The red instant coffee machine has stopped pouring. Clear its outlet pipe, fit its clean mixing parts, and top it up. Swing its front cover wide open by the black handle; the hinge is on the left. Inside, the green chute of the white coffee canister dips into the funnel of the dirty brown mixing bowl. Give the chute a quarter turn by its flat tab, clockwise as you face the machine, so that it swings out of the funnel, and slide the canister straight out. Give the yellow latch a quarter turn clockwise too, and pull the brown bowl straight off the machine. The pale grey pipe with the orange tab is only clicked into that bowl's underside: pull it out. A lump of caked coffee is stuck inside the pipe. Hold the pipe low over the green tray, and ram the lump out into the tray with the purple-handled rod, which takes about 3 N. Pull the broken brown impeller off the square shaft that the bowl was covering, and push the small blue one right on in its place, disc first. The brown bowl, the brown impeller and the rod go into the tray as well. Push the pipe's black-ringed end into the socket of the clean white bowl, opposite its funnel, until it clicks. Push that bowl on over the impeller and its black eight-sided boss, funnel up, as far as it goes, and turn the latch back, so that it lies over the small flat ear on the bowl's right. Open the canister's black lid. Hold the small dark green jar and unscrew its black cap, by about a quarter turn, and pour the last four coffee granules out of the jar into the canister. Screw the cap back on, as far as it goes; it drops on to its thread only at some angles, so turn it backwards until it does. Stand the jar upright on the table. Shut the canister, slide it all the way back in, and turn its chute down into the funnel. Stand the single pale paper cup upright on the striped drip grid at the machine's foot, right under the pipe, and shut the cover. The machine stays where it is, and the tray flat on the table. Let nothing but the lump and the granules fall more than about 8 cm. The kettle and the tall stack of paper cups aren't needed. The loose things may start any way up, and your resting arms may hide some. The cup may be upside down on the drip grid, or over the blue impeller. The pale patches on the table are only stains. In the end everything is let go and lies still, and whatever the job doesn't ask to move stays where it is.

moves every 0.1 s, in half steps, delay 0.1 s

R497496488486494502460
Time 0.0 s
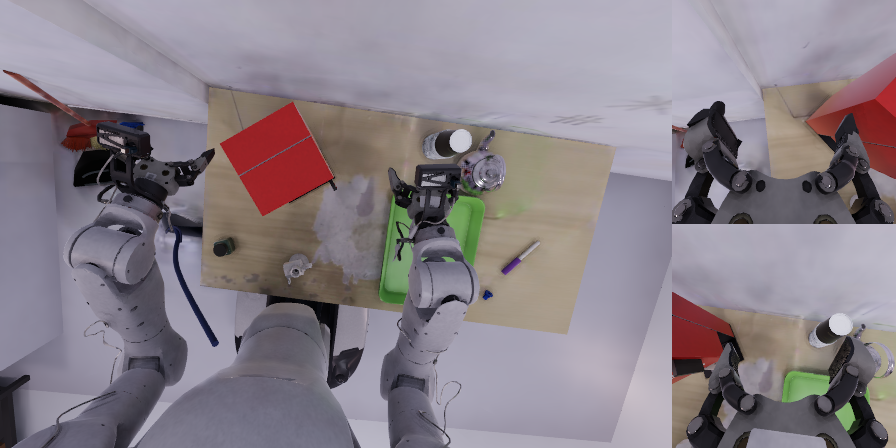C601 R546659248497557582600502503121e545654125 L427655261522559578597499474121e403650140

R493490477470486504460
R496472472462482505461
R499466469457478504481
R500466471455478504492e770362564
R517480458448474494500e760314565
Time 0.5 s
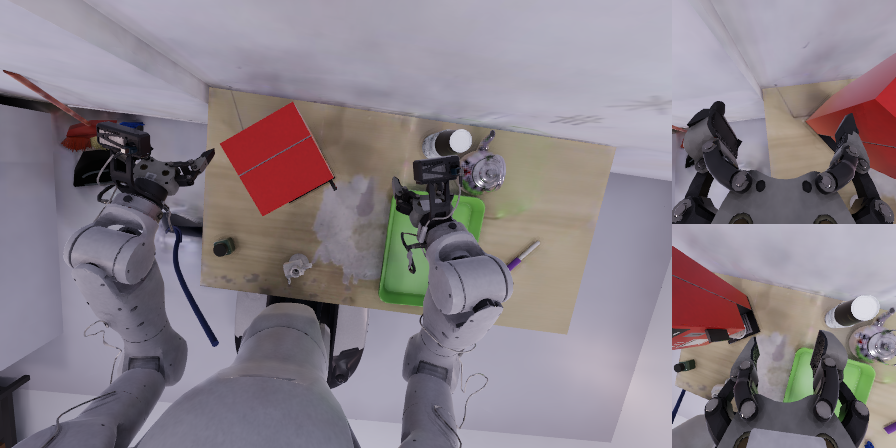C601 R540656241479577560598514516071e560648138 L427655261522559578597499474121e403650140

R525484449442476494500e695302569
R535480455444480493500e627314566
R531482464457488496500
R515490465463494502500
R500506456467502507500
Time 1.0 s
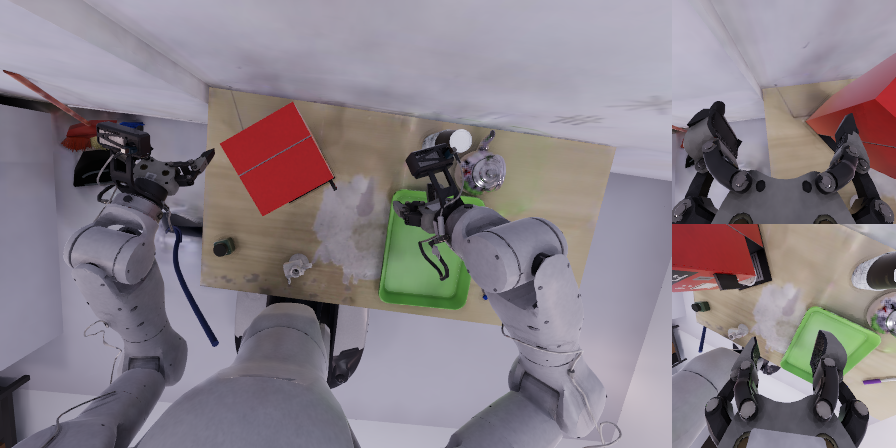C601 R540653228469594515593527526070e597613151 L427655261522559578597499474121e403650140

R497516455471510506500
R491530448476518509500
R486540446480522510500
R484556438484532511500e521480444
R483564432489538512500e524472433
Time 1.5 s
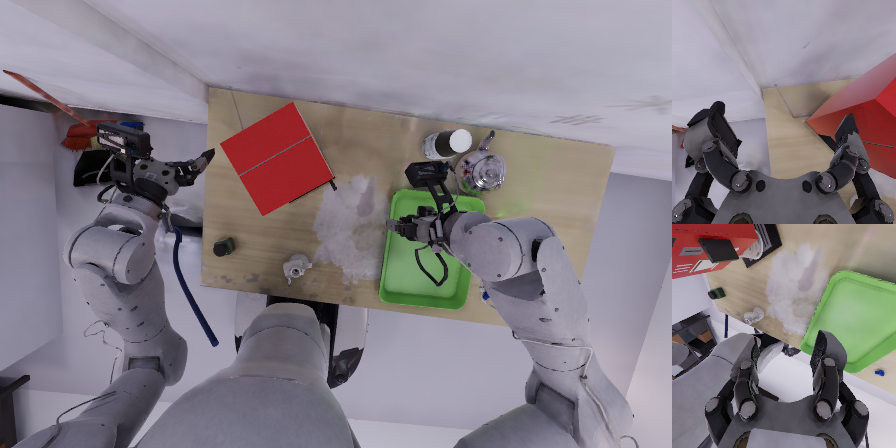C601 R536659216460592500592540505070e600606148 L427655261522559578597499474121e403650140

R486578423488544508500
R482584422490550507500
R471582421485550506500
R462580419481548506500
R446572426479546506500
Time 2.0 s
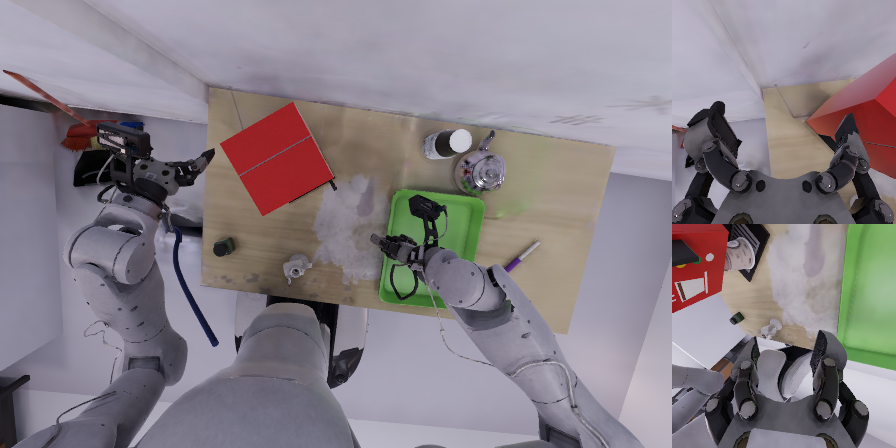C601 R530677201455589512581546463070e604602133 L427655261522559578597499474121e403650140

R435568427474544505500
R418562432471540506500
R407556437469538507500
R390548444465538508500
R383542448461536509500e435606514
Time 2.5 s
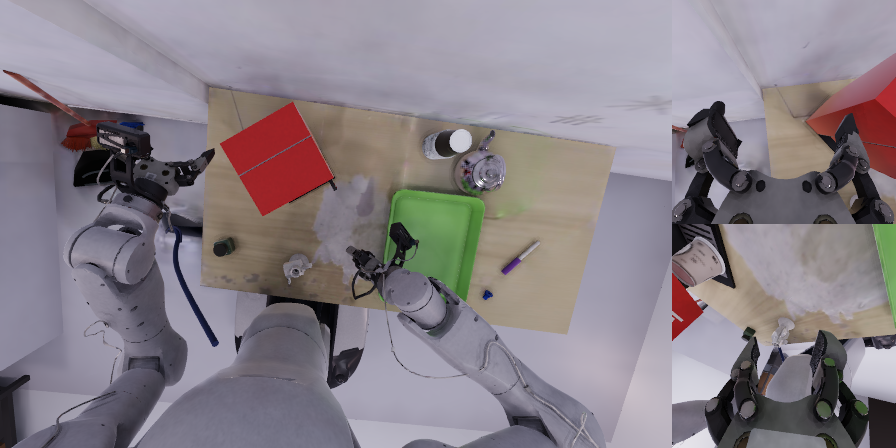C601 R514693186458590508557534425070e598616130 L427655261522559578597499474121e403650140

R380540453461534509500
R384538458462532507500
R395532461465528508500e433566521
R410526468471524508500e452542530
R445520482482516501500
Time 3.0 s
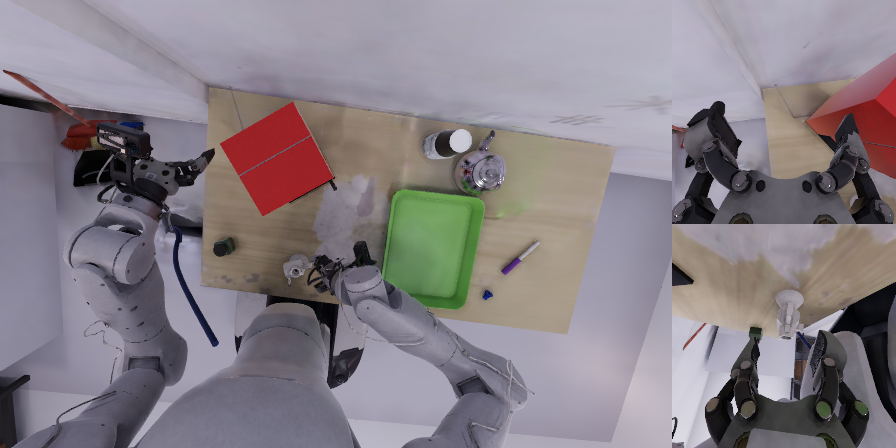C601 R488703175453588492530507405070e581637133 L427655261522559578597499474121e403650140

R461514486486510502500
R477506494494506502500
R492502500e502496514
Re506494515
hold
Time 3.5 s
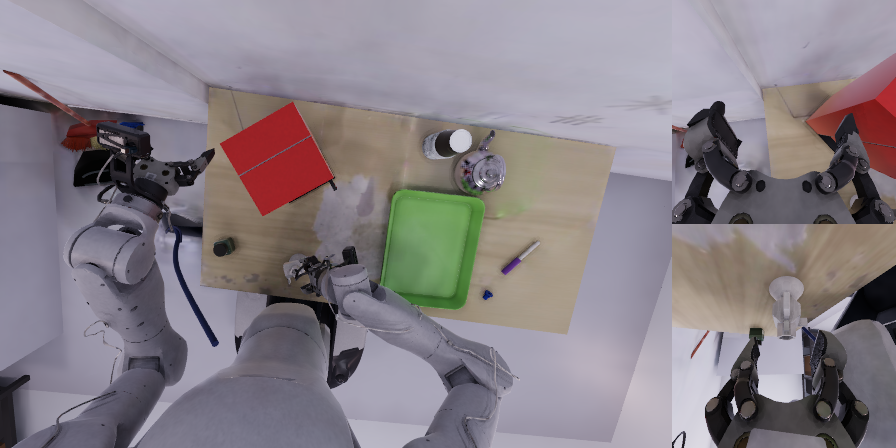C601 R481705172451587488524500403070e577641136 L427655261522559578597499474121e403650140

hold
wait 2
R488524495
R477548492
R471558485
R469556486e476514519
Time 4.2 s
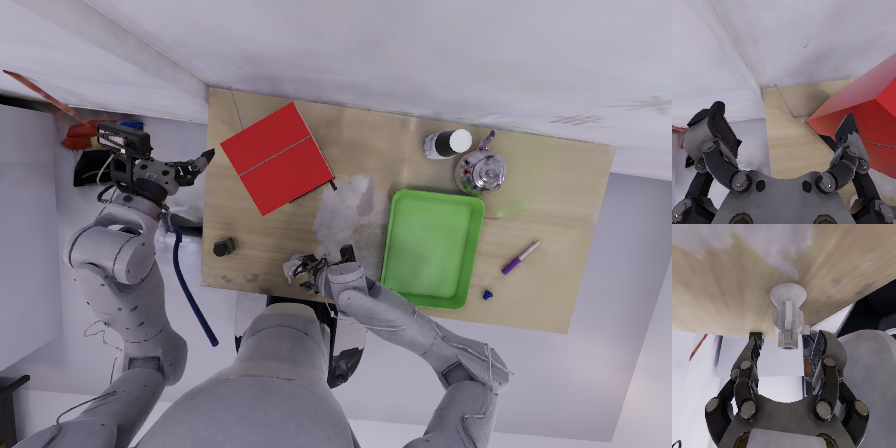C601 R478711172452587489524501403070e575642138 L427655261522559578597499474121e403650140

R472546489e482508526
R482538495
R490518501500498500460
R494506500498500501460
R497500503500500500460
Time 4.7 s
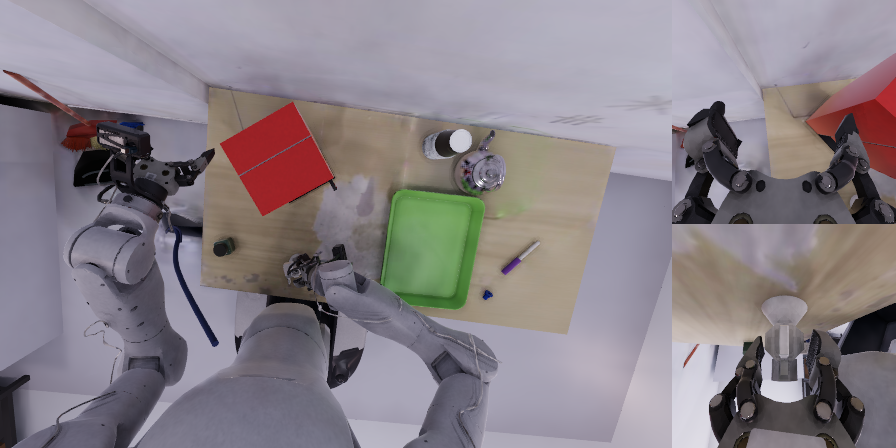C601 R474720170451587488524500403047e571644140 L427655261522559578597499474121e403650140

R498500501500500500460
R498500501500500500460
R498500501500500500460
R498476501
R500450500
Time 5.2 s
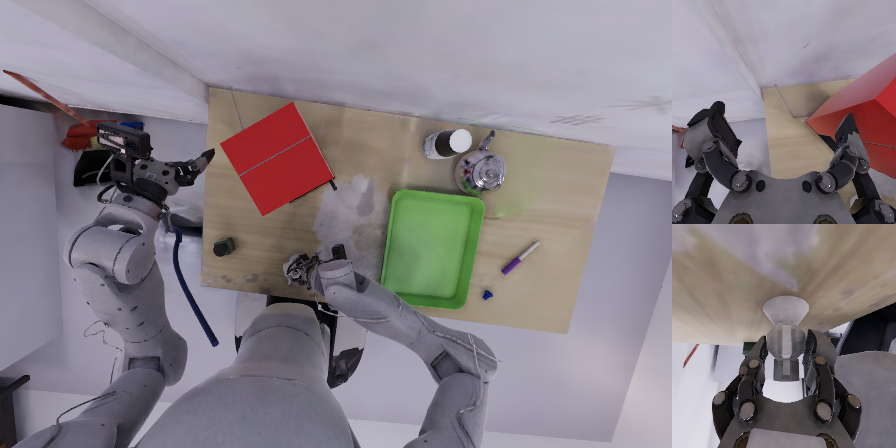C601 R474719170452587487524499403048e571644141 L427655261522559578597499474121e403650140

R503440510506494500490
R509448516513490496490
R521472529525480493490e522478533
R529490535533470491490e524474541
R541504542539466485490
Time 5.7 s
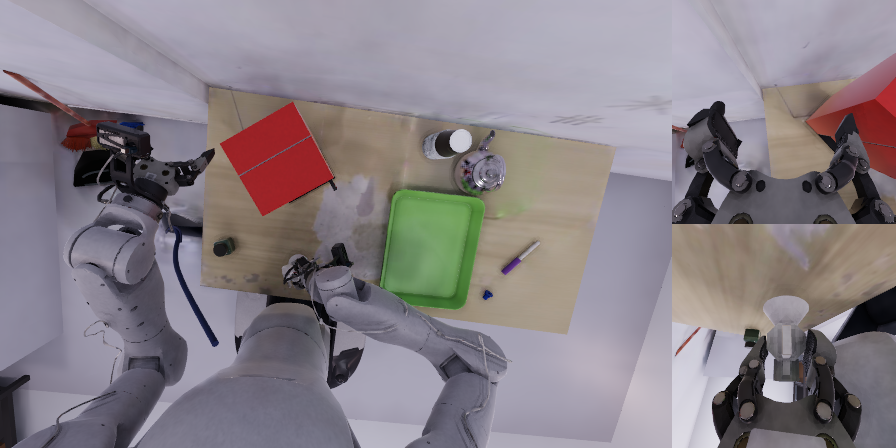C601 R476709173455589493534510406048e575641144 L427655261522559578597499474121e403650140

R539504543540466487490
R536504540538464487490
R541504540539464485490e527462542
R539502541540464487490e528456546
R542502544540464487490
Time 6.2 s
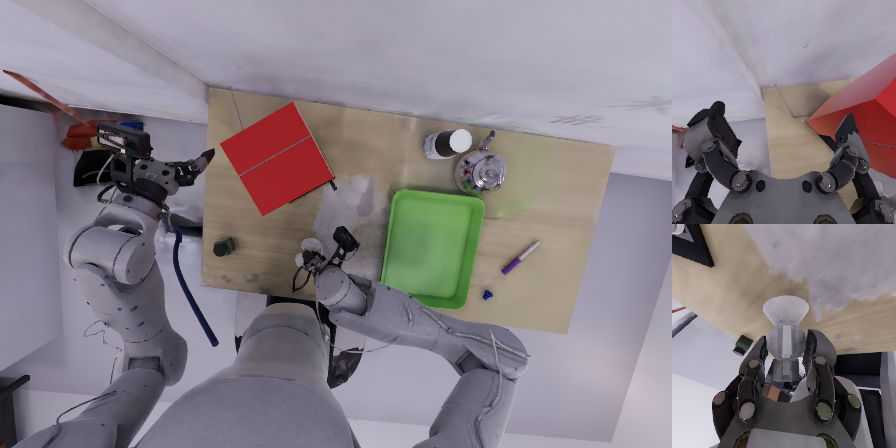C601 R485710184465593514563534430048e581634151 L427655261522559578597499474121e403650140

R542504546539466485490
R541504542539466485490
R539504541540464487490
R541504540540464487490
R543506542539466485490
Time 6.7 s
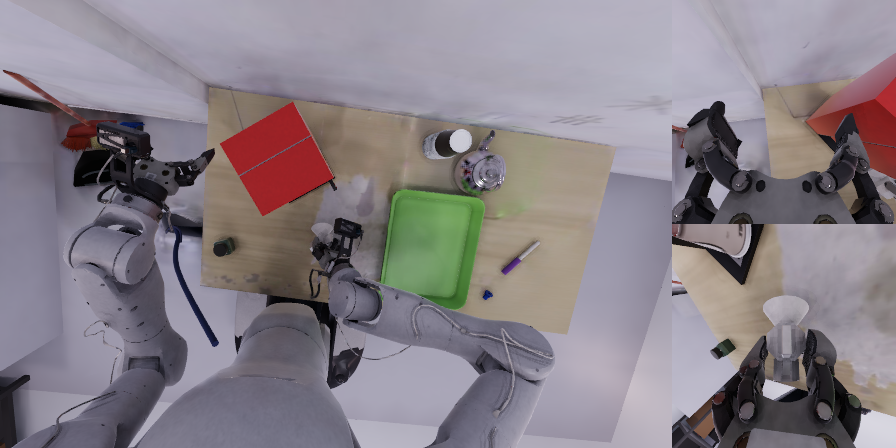C601 R494711195468587536584544469048e586625157 L427655261522559578597499474121e403650140

R543506542539466485490e514464521
R541506542539466485490e514466519
R544506544539466485490
R544506544539466485490
R545506541539466483490
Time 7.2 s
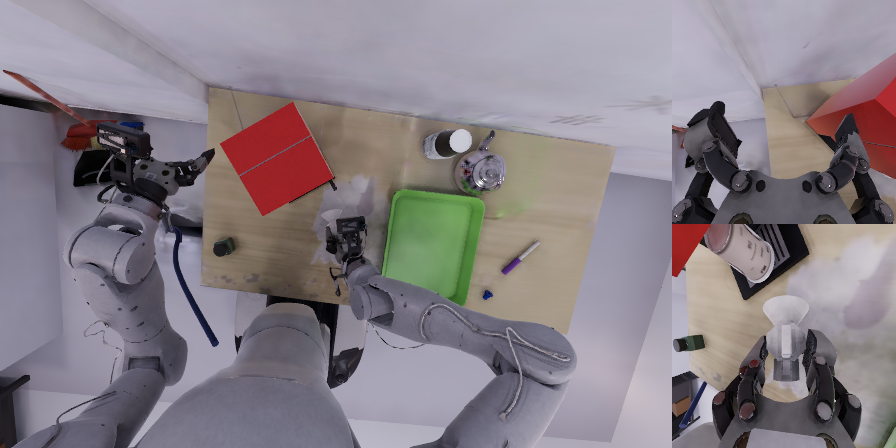C601 R503711205463575555592537512048e590617161 L427655261522559578597499474121e403650140

R543506542539466485490
R542506544539466485490
R544508544539468485490
R541506542537468485490e501498498
R532512532532472487490e498506499
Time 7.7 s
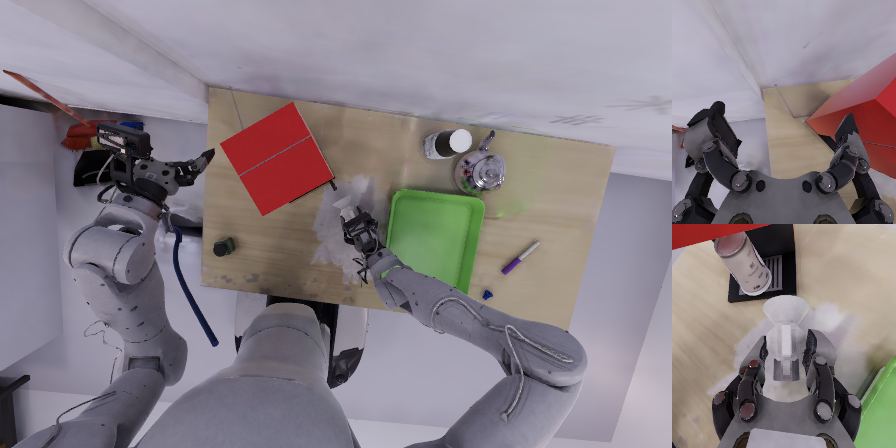C601 R513712215452558566586515550048e591614163 L427655261522559578597499474121e403650140

R529518527524480491490
R517530516515486494490
R507536509509492495490
R498538501
R495538497
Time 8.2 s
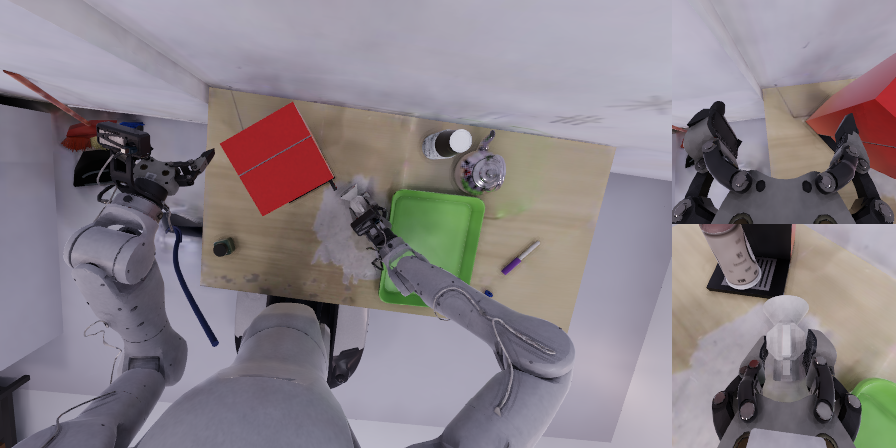C601 R518718221447551568579500562048e589617164 L427655261522559578597499474121e403650140

R493522498501498502521
R496508499498500501521
R500508494498500499518
hold
hold
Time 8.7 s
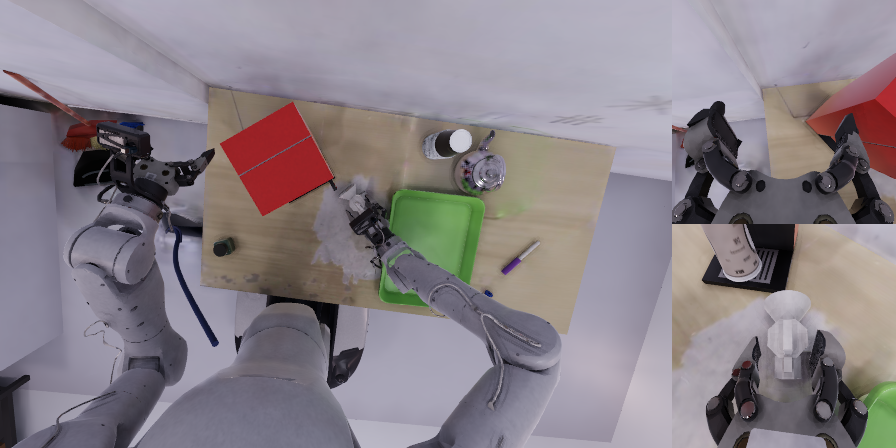C601 R518722221446550567578500562067e587619164 L427655261522559578597499474121e403650139

hold
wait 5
R505472495 L495506476502508499460
R511446487 L491512453505514496460
R518416484 L478524415507522494460
R524398483 L474532389509530493460
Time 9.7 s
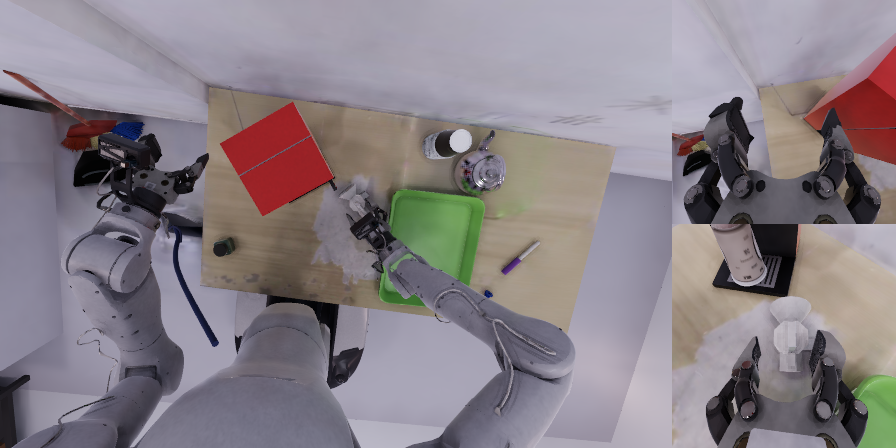C601 R518715218445551567577500563067e590615163 L427656254530555578594497466084e400647131

R513408502503494503460 L466540374507532496460
R503426524504488505460e529460469 L467542370507532494461
R493442541506484507460e515476485 L466542368507532494476
R490446551509482508464 L464544369507532494489
R486452554508480506476 L463544369507532494500
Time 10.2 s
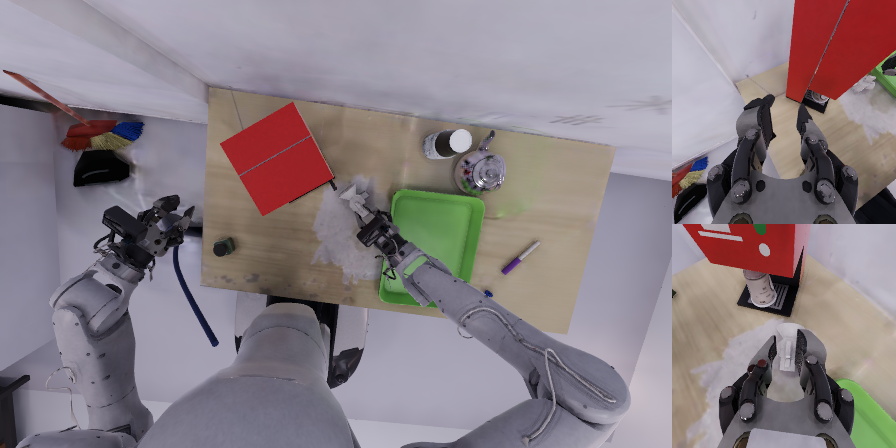C601 R518697220437547561570502571016e598604157 L423663224557544569578497438025e390632102

R484452554507480504493 L463544371507532494500e454416447
R482450553508478506500 L467542376507530494500e436414464
R482450553508478506500 L471544369505536495500
R482450555508480506500 L475538384503530495500
R479450552508478506500 L476532403503526497500e420424512
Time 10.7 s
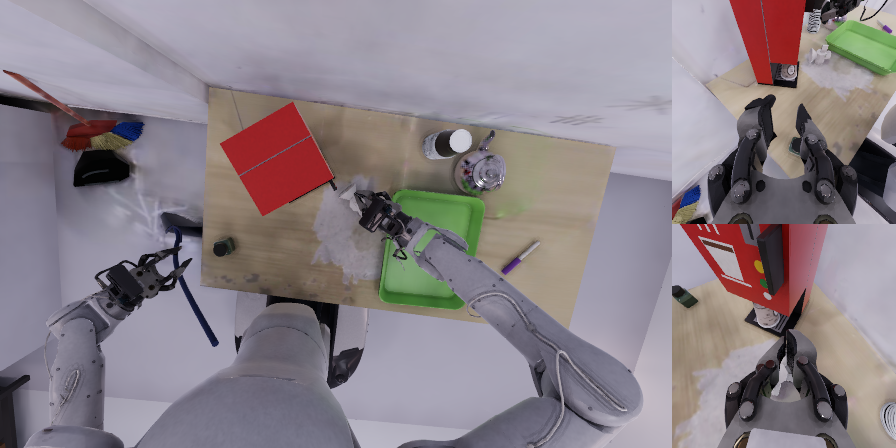C601 R514686231423540550555502583000e597600162 L416671194578533553557499418024e380614091

R479454550507480504500 L485524432501518498500e421432523
R478456548507480504500 L493520446498514499500
R464468527505486505500e485506521 L498510471499508498500
R453480511503492503500e487512514 L499506490e470476517
R450494477 Le466474520
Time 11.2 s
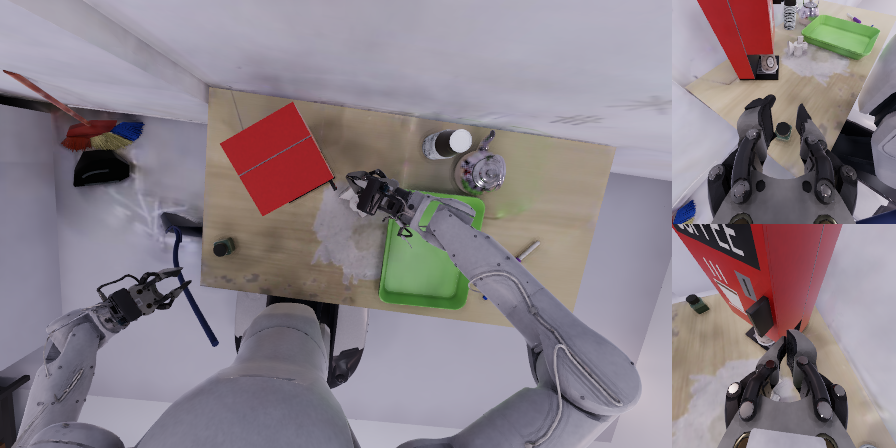C601 R507677240415535539542500591000e594599168 L413674181584530545547501411024e368603094

R455500459 L500504494
R466504431502498499500 L500504494
R477504411
R466504397513492494500 Le479482514
R457504400526486488500e514514463 Le476478517
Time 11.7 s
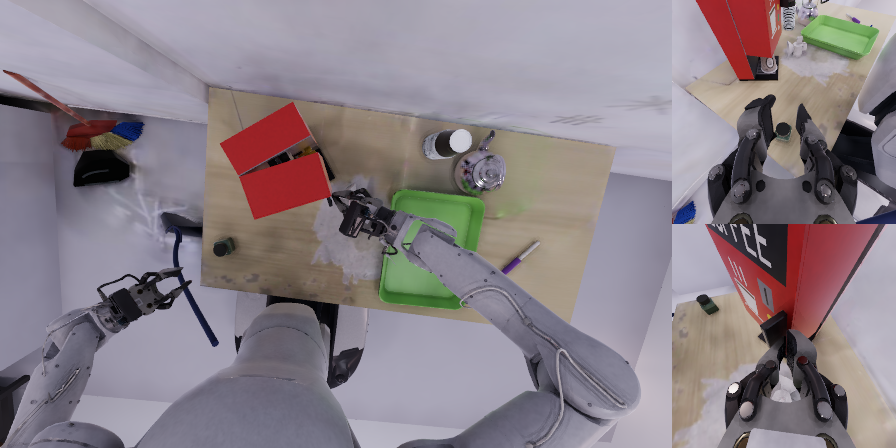C601 R499678228415535540541495591000e595601165 L413674181584530544546501411024e364600097

R442502406530484487500e507522475 L500504494
R436500416530486489500 L499502496
R428498423530488489500
R419498428530490487500
R411492436530490487500 Le490490509
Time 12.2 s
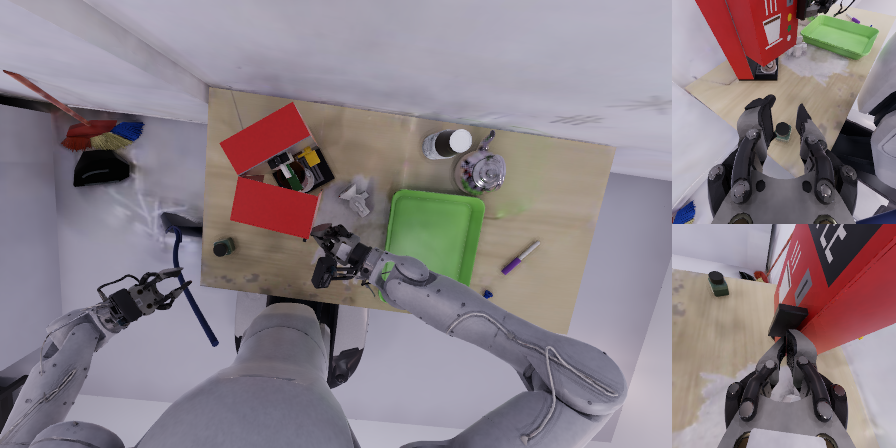C601 R486680207416535540527464589000e595605162 L413675180585530544546500411024e361597099

R407486445530490489500 Le488490510
R402480455530490489500 L501502498
R399474460530488489500e444544545
R396466465528484490500e440540544
R398466471525482493500
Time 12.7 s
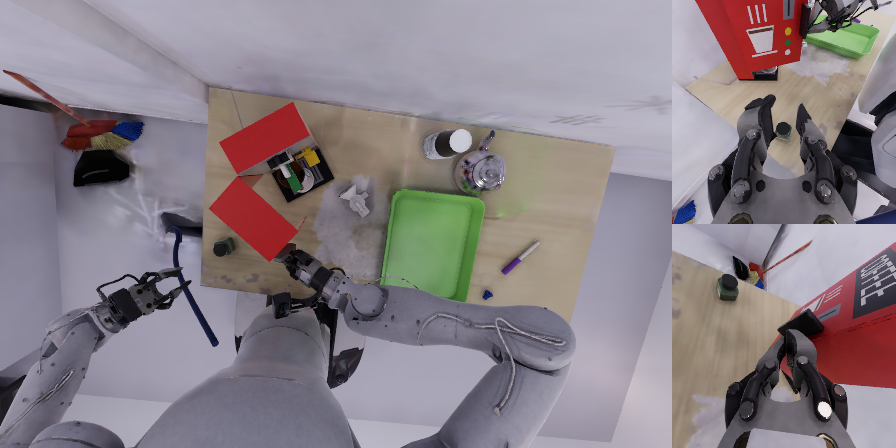C601 R464678195417536543513438578000e584614173 L413675181585531544546500411024e360596100

R400472477527480499500
R403482482529478500500
R407496493537478504500
R404502505542478509500
R414512518535486500500e423534516
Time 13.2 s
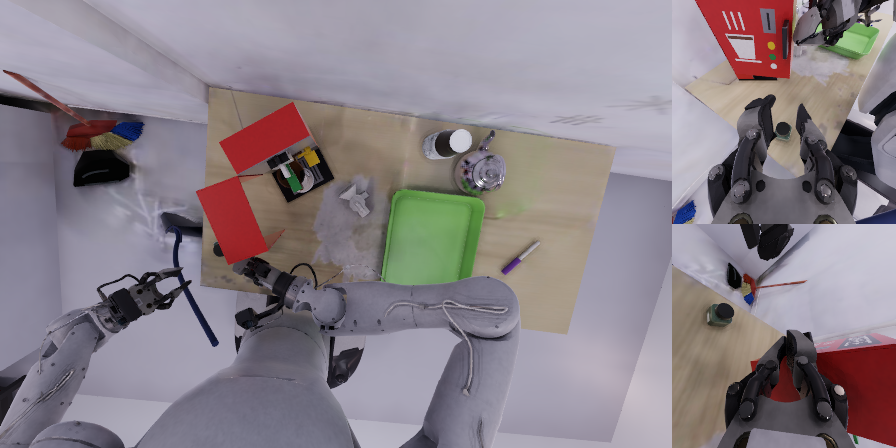C601 R440673191410525536501418558000e566621183 L413675181585531544546500411024e360596100

R422512526529494492500e429526512
R441504527521500494500
R456502521515500496500
R478502510508500498500
R493498504
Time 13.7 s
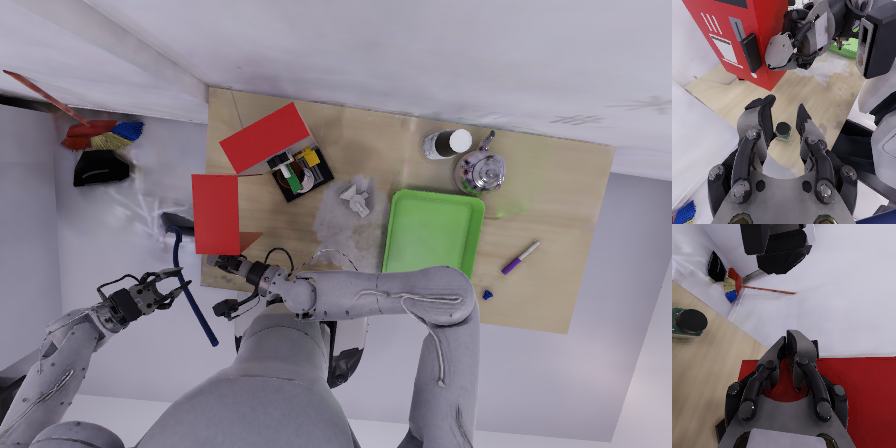C601 R426676196409521536495408540000e553626186 L413675181585531544546500411024e360596100

hold
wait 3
R521500492500494500500
R541500482499488498500
R570502484489498491516
R587502490481510485516
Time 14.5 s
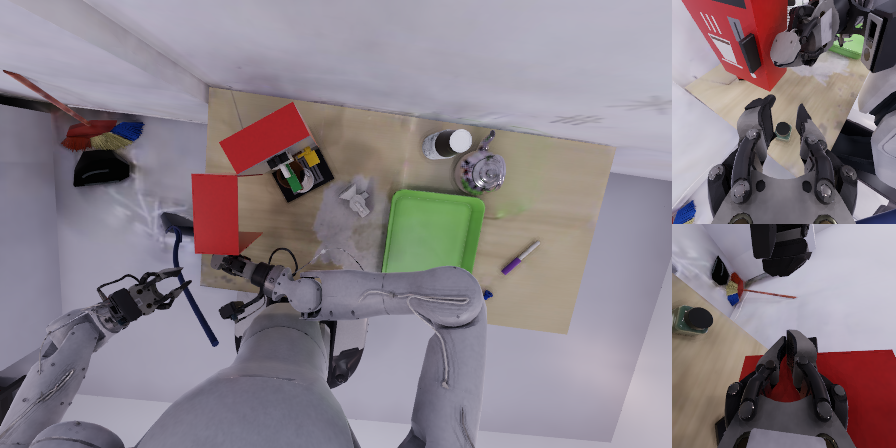C601 R430676194408522532492409540001e557624186 L413675181585531544546500411024e360596100

R600498494476518482513
R610496500473524479500
R603490518486528481500e580474460
R592486532501528487500e567484458
R580488554519530494500
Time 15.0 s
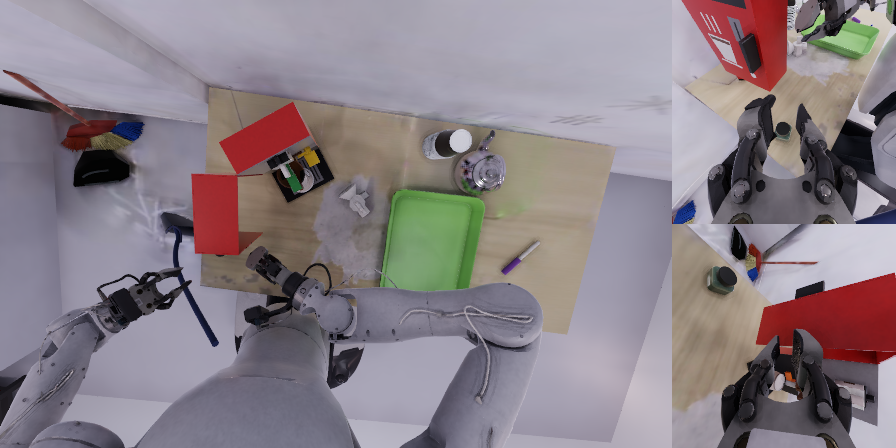C601 R454675195420541543488418556016e574616181 L413675181585531544546500411024e360596100

R572488569532530497500
R567492574539530497500
R566492577541530497500
R565494575539528497500
R563492575539528499500e501528475
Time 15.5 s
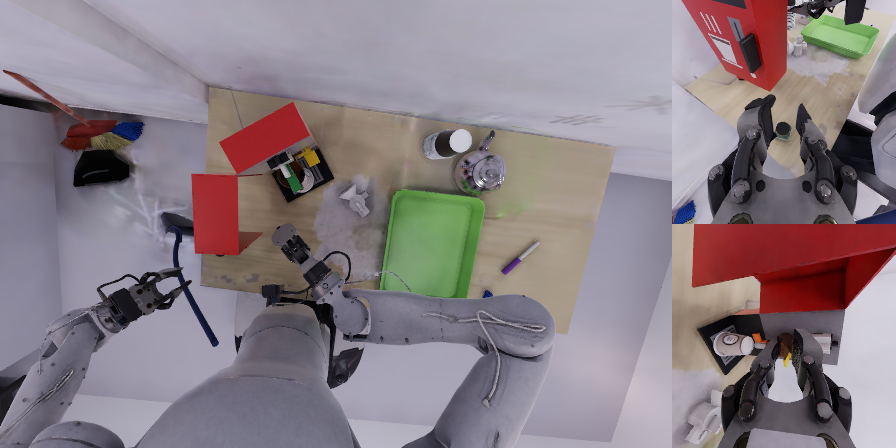C601 R471670213436523574498404528016e580617175 L413675181585531544546500411024e360596100

R555494568535526498500e496530478
R549498557529524498500
R532498541520516498500
R520500527515510500500
R508500512506504500500
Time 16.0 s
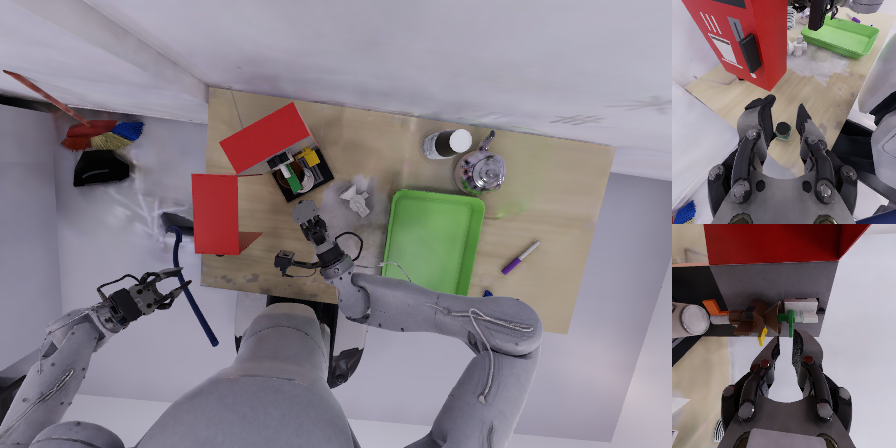C601 R483667227452502588500400502016e579622171 L413675181585531544546500411024e360596100

R501502504
hold
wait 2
R488494518500502500500
R477488536500504500500
R474486541
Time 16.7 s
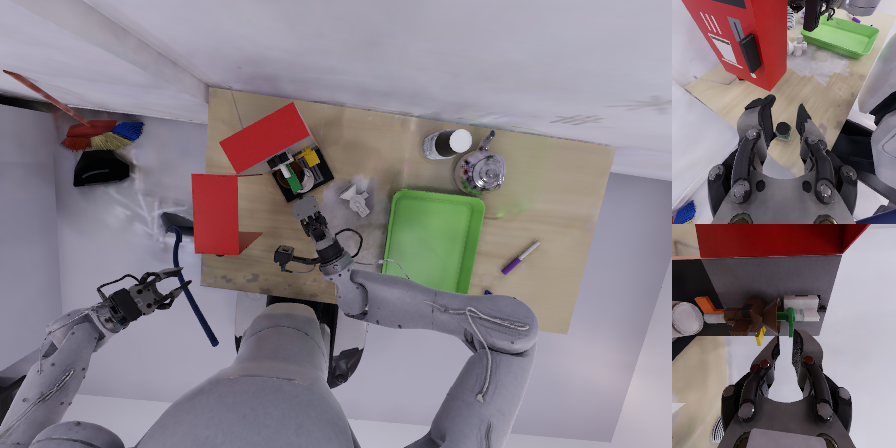C601 R482667230454501589500400501016e577623172 L413675181585531544546500411024e360596100

R478494538
R488500522502500499484
R496498509502500499484
R501500502500500500493
R501500502500500500495
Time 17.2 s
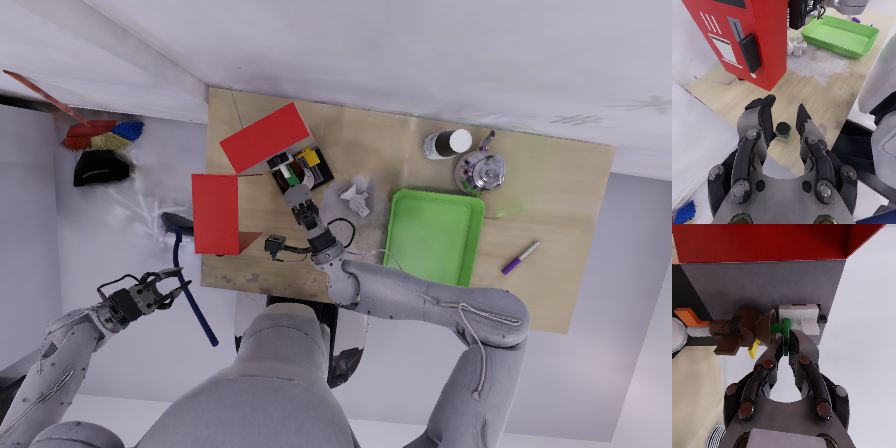C601 R479666236455500589500400501006e574624175 L413675181585531544546500411024e360596100

R501500502500500500495
R502500501500500500495
R502500501494500514495
R502498501485502529495
R502498501480502539495
R502498501478500546495
R502498501476500546495e513522465
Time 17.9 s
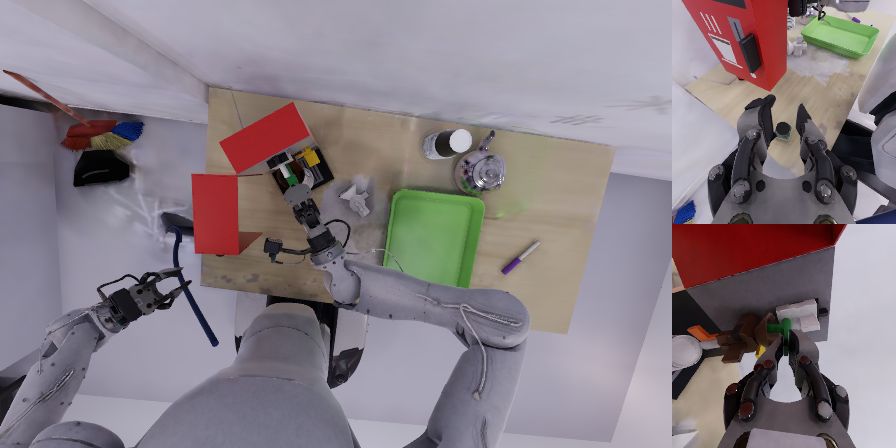C601 R479665236455500589523403512006e574625174 L413675181585531544546500411024e360596100

R502498501476500546495e515528456
R506498500474502549495
R506500500476502546495
R504500501476502546495e508528454
R504500501476502546495e507536438
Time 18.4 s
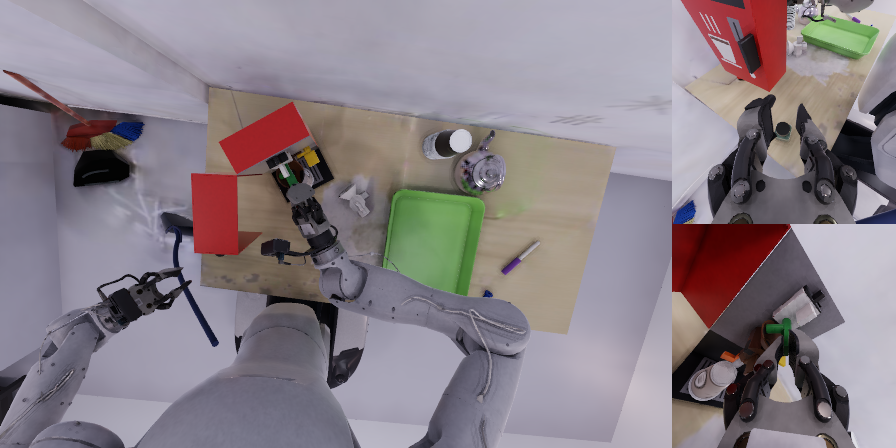C601 R479665236454500589561427532006e576629167 L413675181585531544546500411024e360596100

R507500502474502549495
R507500502474502549495
R507500502476502546495e497532438
R507502502476502546495e491534434
R507502502476502548495
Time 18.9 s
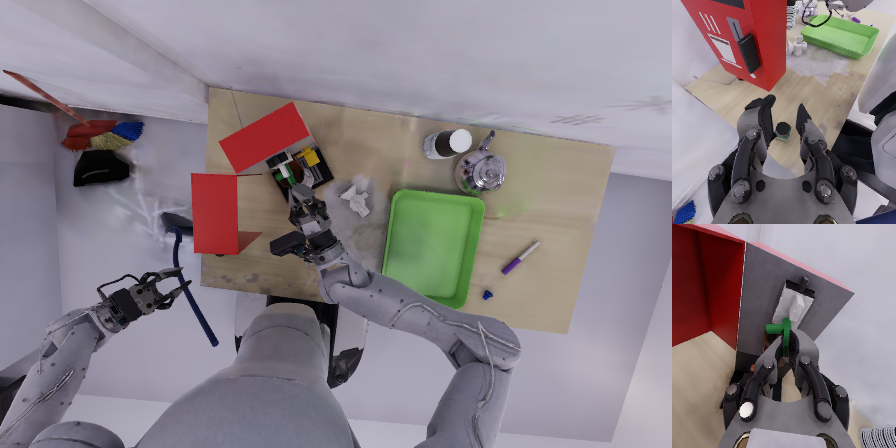C601 R479664237454500589584467544006e577636154 L413675181585531544546500411024e360596100

R507502502476502546495
R504502501481502535495
R504502501486502525495
R502502501493502512514
R502502501497502503510
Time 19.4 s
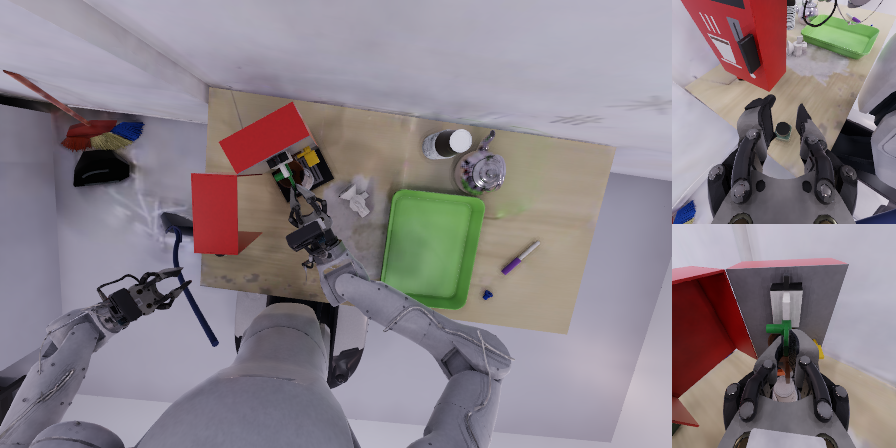C601 R480664237454500589589503546007e575640145 L413675181585531544546500411024e360596100

R502502499500500500507
hold
hold
R502504499
R502504499
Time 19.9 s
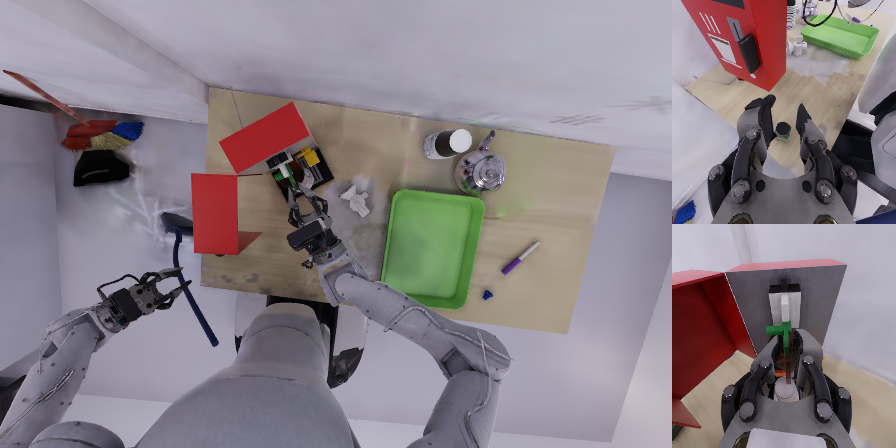C601 R480664237455500589589504545015e576640145 L413675181585531544546500411024e360596100

R502504499
R502504499
R502504499
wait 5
R505498488501500498500
R510496478501500496500
R508482483488500489507
R500468494477500484507
R494440508473498485500
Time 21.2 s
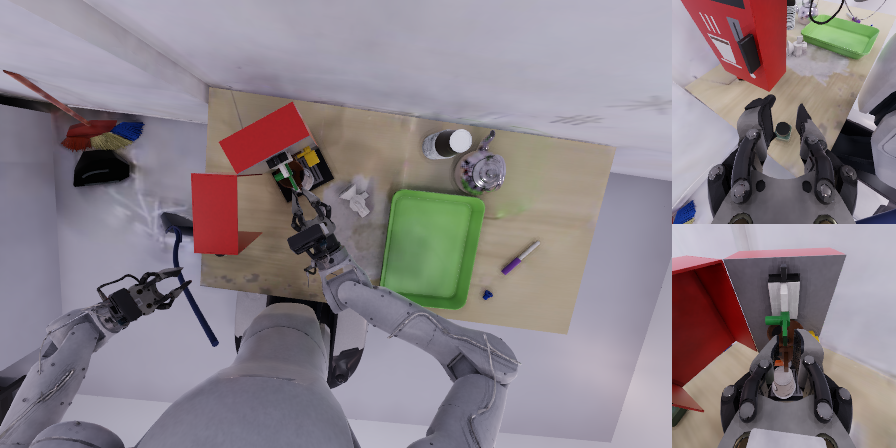C601 R481664234455509589589501545019e578638145 L413675181585531544546500411024e360596100

R491434513468498484500
R488444522475498486500e496488543
R483458528485498492500e481502535
R481486537493500498500
R476504540
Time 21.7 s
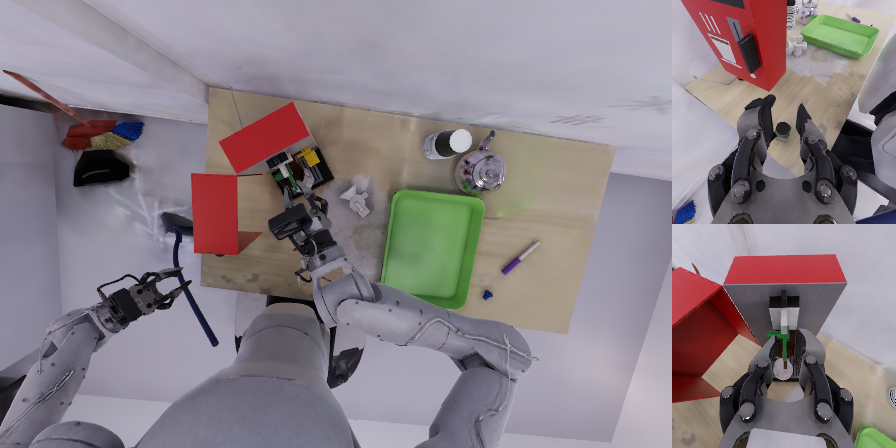C601 R479655238457534584589500545022e579634154 L413675181585531544546500411024e360596100

R479514537
R482510530e468522505
R488500518501500502478e479516498
R495500505499502502478
R498500499500500500489
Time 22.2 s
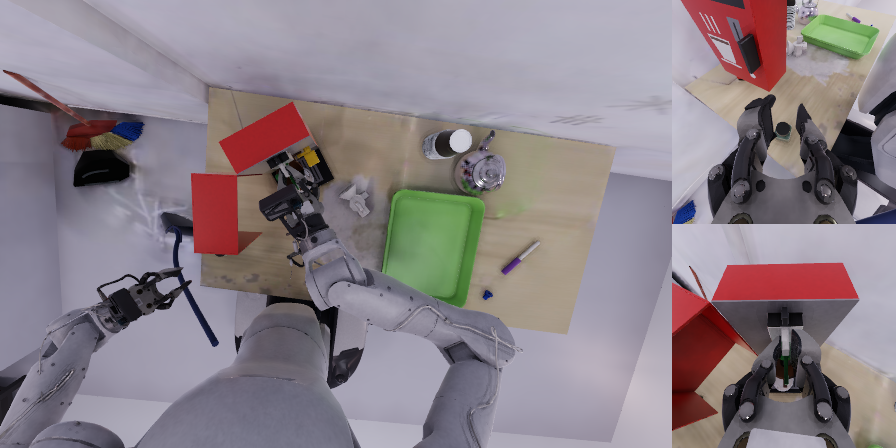C601 R476657245457534584589500545010e574637157 L413675181585531544546500411024e360596100

R498498501500500500491
R498498501500500500491
R498500501500500500491
R504498486
R511496474
R522498454
R529498442
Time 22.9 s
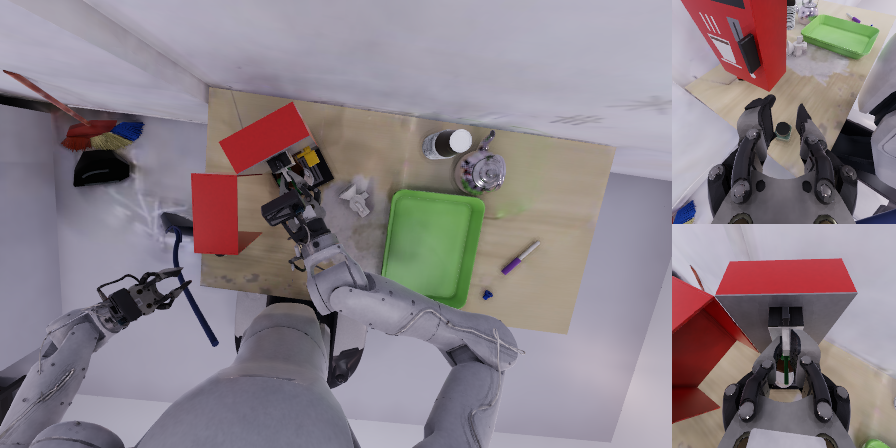C601 R478657242457535584589501545010e576637154 L413675181585531544546500411024e360596100

R533498432e534494436
R533498432e533492432
R546498443498486501491
R560494456500470500491
R590490472501462498491
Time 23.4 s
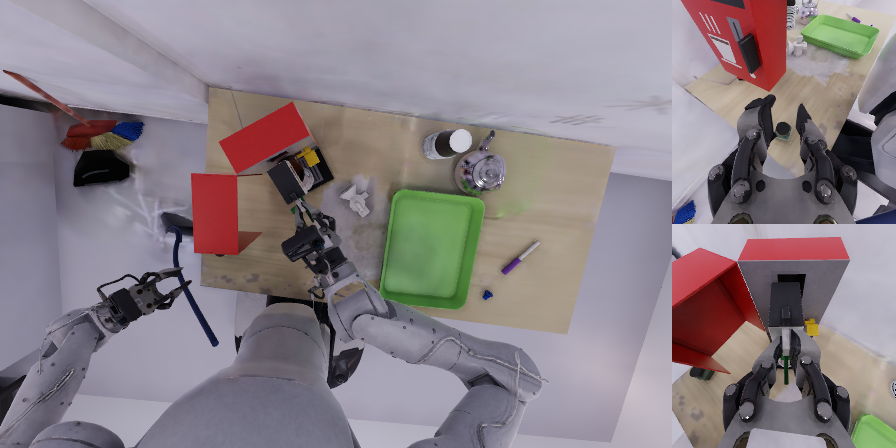C601 R485657226450534579585502553010e587630141 L413675181585531544546500411024e360596100

R601492473501454496491
R592502474503462495491
R579514471503474495491
R546542443501482496491
R529566421501488496491
